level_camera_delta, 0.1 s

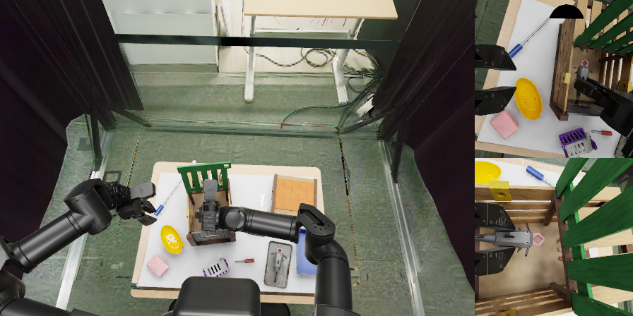R -135 1197 367, -23 93 28, 97 23 4, 28. L -319 1090 334, 25 97 6, 22 0 -98, 27. Camera 1292, 0 88 47, 100 0 0

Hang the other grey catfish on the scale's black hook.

R501448501501500501472 L500500500500500500499
